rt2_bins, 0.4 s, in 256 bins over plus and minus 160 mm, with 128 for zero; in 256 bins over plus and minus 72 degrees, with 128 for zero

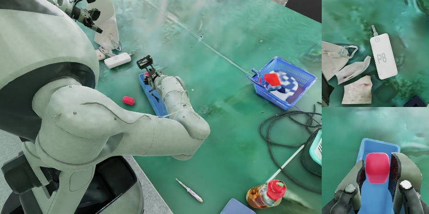R 406 136 101, 14 89 -44, 99 -8 14, 30. L 351 445 247, 74 -31 -59, -39 -92 0, 121. Camera 3 -475 847, 36 45 -82, 78 -62 0

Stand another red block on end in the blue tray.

0 129 133 122 140 137 117 198 128 128 128 128 128 128 0
